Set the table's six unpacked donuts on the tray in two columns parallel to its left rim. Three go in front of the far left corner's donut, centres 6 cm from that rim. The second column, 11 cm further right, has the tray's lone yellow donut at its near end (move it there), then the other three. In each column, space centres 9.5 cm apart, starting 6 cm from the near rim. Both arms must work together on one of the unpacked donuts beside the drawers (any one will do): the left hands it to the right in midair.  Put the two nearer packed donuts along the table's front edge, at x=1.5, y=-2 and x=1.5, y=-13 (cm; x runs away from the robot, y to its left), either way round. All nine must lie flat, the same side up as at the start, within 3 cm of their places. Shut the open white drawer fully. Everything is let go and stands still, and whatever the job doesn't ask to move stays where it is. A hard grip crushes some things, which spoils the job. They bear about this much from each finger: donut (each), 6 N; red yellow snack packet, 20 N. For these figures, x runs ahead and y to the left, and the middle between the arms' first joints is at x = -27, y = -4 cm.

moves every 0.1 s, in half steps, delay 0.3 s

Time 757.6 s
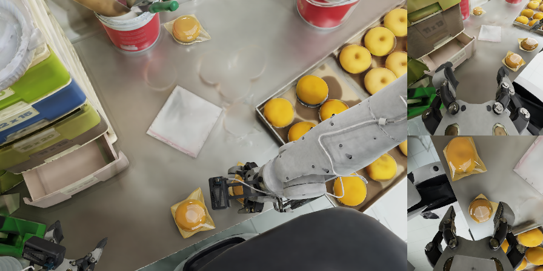C573 R524731284458591496489500599093e589606302 L440707260527540588596500471091e451673131

R521504508
R509510505
R505516503
R507520504
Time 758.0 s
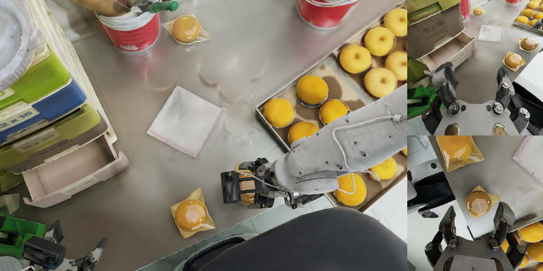C573 R530732286458591496490500600093e594607301 L440707260527540588596500471091e451673131

R507518504
R506516501
R506514501
R505514503
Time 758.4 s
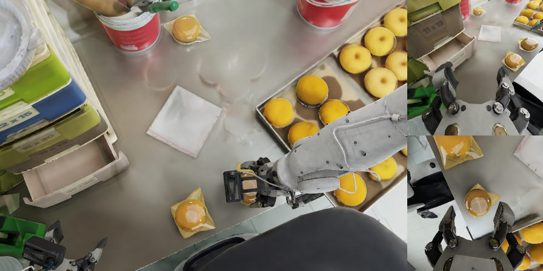C573 R530735287457590496490500600093e594608302 L440707260527540588596500471091e451673131

R505514503
R504508502
R502504501
hold
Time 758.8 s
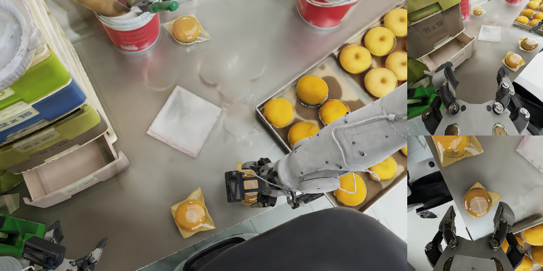C573 R531737287457590496490500600093e594610303 L440707260527540588596500471091e451673131

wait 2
R499518506
R497532510
R497538505
R497540501
R498538499
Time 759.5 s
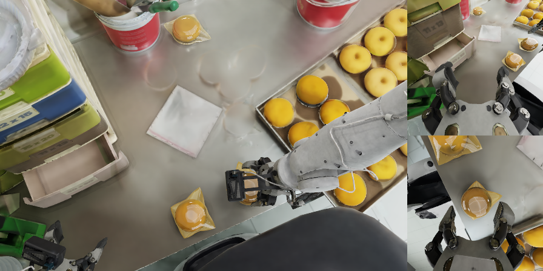C573 R532741289458591496491500600093e593613304 L440707260527540588596500471091e451673131

R498536499
R496520498500502500495
R498506499500502500495
R496500498500500500494
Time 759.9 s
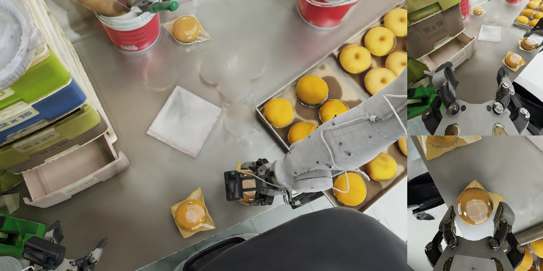C573 R531748289458591496491500600093e590618306 L440707260527540588596500471091e451673131

R499500497500500500494
R499500497500500500494e509504500
R499500497500500500494
R498500499500500500494
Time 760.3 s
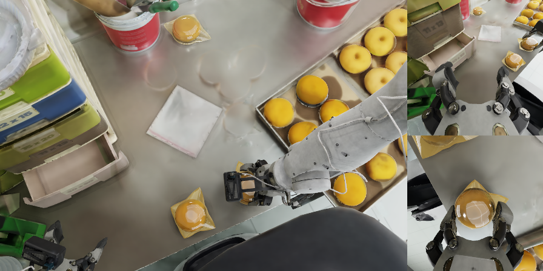C573 R531749289458591497491500600086e590620306 L440707260527540588596500471091e451673131

R500500500500500500494
R500500500500500500494
R500500500500500500495
hold
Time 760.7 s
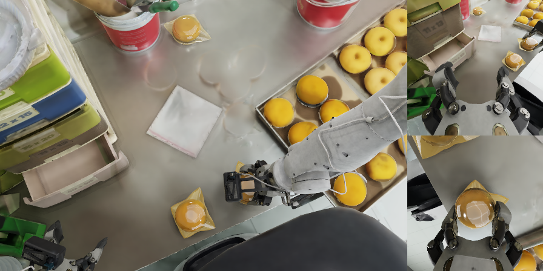C573 R531749289458591497491500600081e590621306 L440707260527540588596500471091e451673131

hold
R500500500500500500507
R500480500
R500460500
R498436504
R500424504
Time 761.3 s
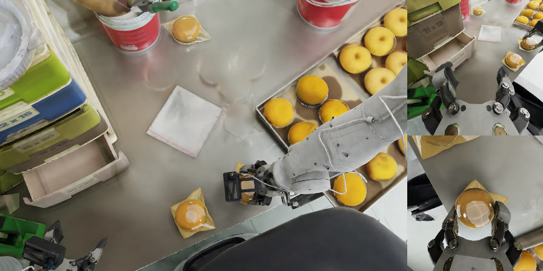C573 R531748288458591496491500600079e591619305 L440707260527540588596500471091e451673131

R499450506
R498482508e516490495
Re510502498
hold
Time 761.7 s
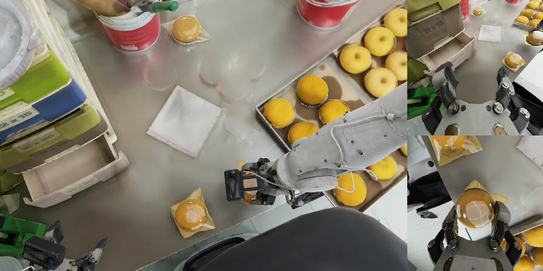C573 R531736288458590496491500600079e595611303 L440707260527540588596500471091e451673131

hold
hold
R473496486500494500500
R447492475500490500500
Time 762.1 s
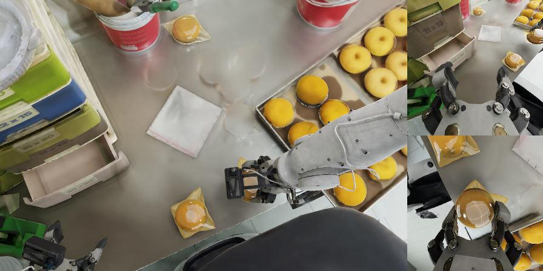C573 R531736289458591497492500600079e595611303 L440707260527540588596500471091e451673131

R439496474499488502500
R443504475500488500500
R463526484500492500500
R479538492e478542513
R493536496e490538511
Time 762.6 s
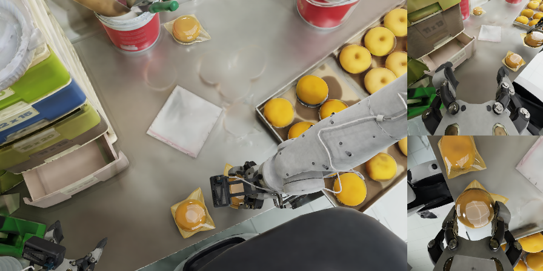C573 R521736283458591493484500599079e589613304 L440707260527540588596500471091e451673131

R495530497
R497526501
R500522500
R501518503
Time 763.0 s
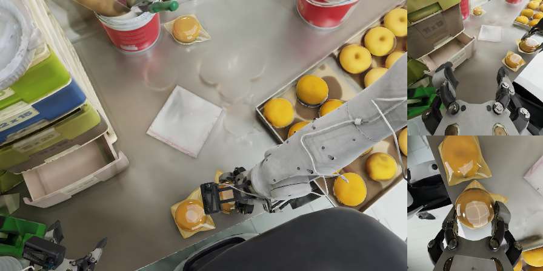C573 R518742282458590492482500598079e584619306 L440707260527540588596500471091e451673131

R501516503
R503516504
R501516503
R503516504
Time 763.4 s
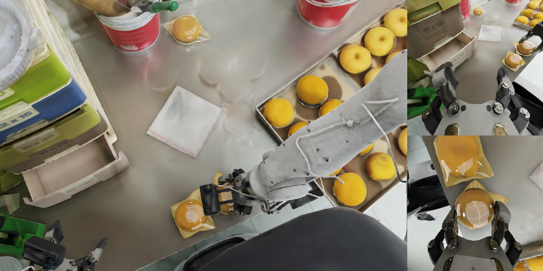C573 R517746282458590492482500598079e583622307 L440707260527540588596500471091e451673131

R501514503
R503508504501502498514
R501504503503500499511e489496499
R501502503503500499506e489494499
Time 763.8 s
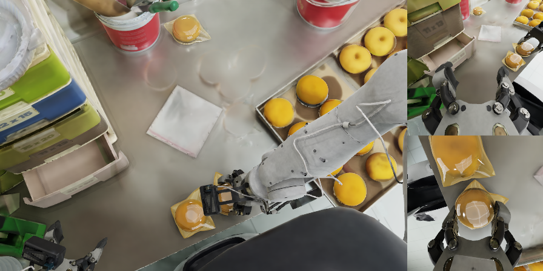C573 R517749282458590492482500598079e582624307 L440707260527540588596500471091e451673131

hold
R503500504
hold
hold
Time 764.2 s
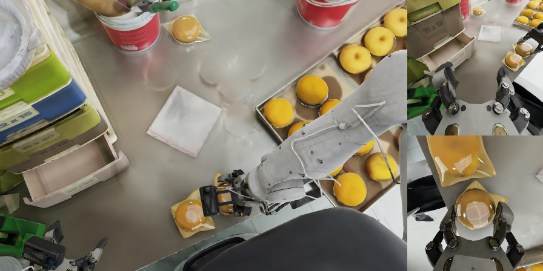C573 R517749282458590493482500598090e580624307 L440707260527540588596500471091e451673131

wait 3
R500466500
R500432500
R504418509499502502500
R511420514
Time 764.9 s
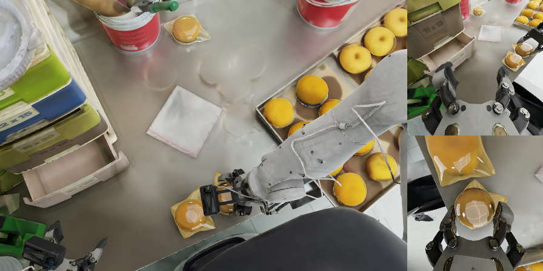C573 R518747282459591493483500598090e582621306 L440707260527540588596500471091e451673131

R527438527501510503500
R538452535502518501500e578470479
R548464538500520500500e582480479
R546468537499520502500
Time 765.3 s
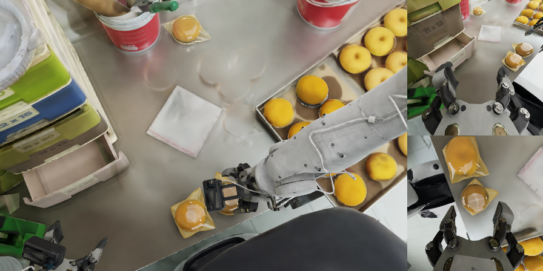C573 R521732284458590494486500599090e591611303 L440707260527540588596500471091e451673131

R550472539500520500505
R548470538502518501505
R547470540502518501500
R550470539500518500500
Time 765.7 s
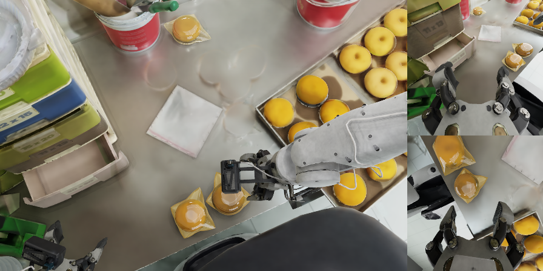C573 R531726292458591500500500600091e606605298 L440707260527540588596500471091e451673131

R550470539500518500500e572496456
R549470541502520501500e571500453
R544470541501520503500
R547470540501518503500
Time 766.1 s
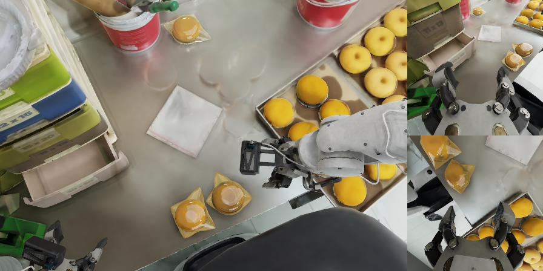C573 R542720299459591505512500599094e618602290 L440707260527540588596500471091e451673131

R548470542502518501506
R550470543502520501506
R550470543502520501505
R550470543502518501500
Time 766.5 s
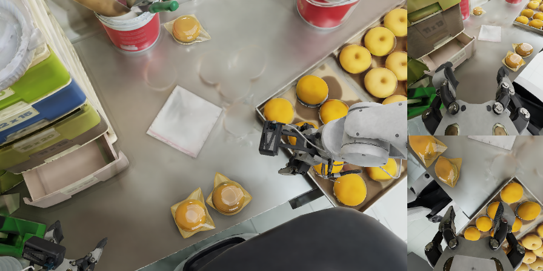C573 R552714307459591510525500597096e628600281 L440707260527540588596500471091e451673131

R546472542502516501500e522490462
R540476536503514499500e518494469
R531480527500512500500
R519488516500508500500
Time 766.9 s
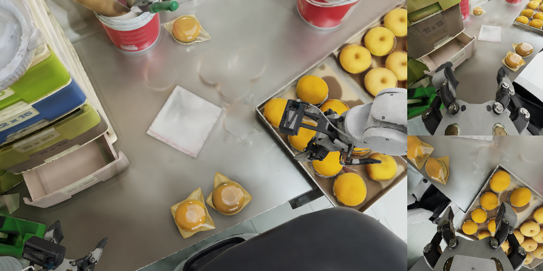C573 R562709314461591516537500593101e633597273 L440707260527540588596500471091e451673131

R517492515502506501500
R517492515500506500500
R517490515
R513492514501504498500
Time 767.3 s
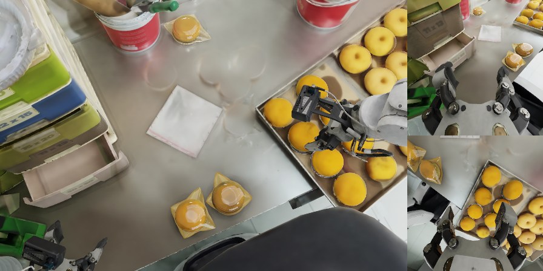C573 R566706318462590518543500590101e635595269 L440707260527540588596500471091e451673131

R512494511
R511494510502504501500
R511494510
R511494510500504500500
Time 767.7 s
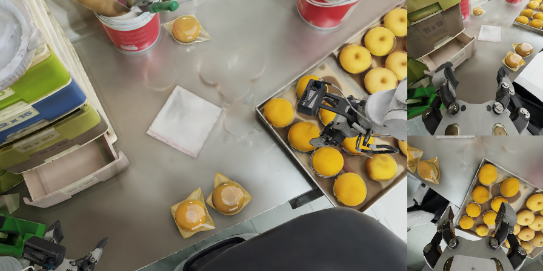C573 R569705320463591519546500589101e635594268 L440707260527540588596500471091e451673131

R509494509
R504496505
hold
hold
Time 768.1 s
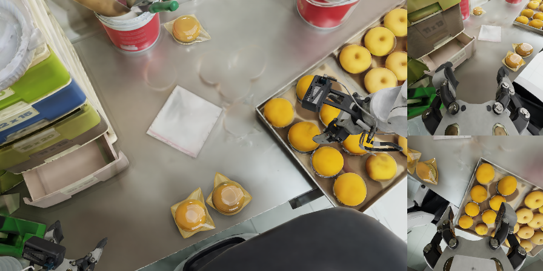C573 R570704321463591520548500588101e635594267 L440707260527540588596500471091e451673131

hold
hold
hold
hold
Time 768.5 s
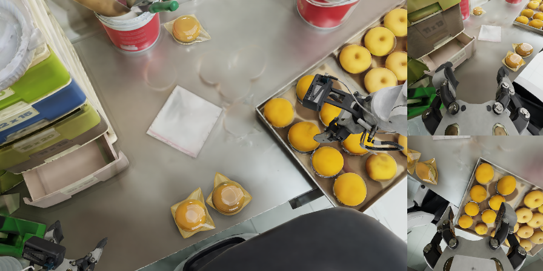C573 R571704322463591520548500588101e635593266 L440707260527540588596500471091e451673131

hold
hold
hold
hold
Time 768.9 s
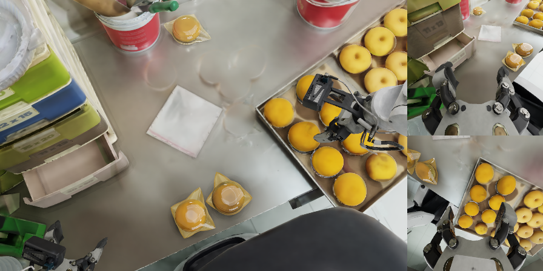C573 R571704322463591520548500588101e635593266 L440707260527540588596500471091e451673131

hold
hold
hold
hold
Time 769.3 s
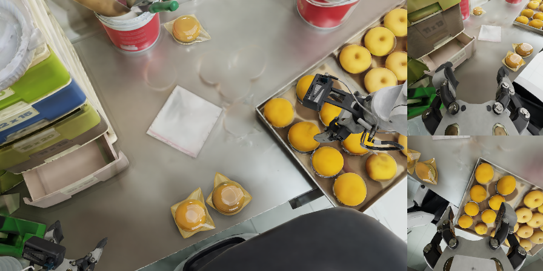C573 R571704322463591520548500588101e635593266 L440707260527540588596500471091e451673131

done
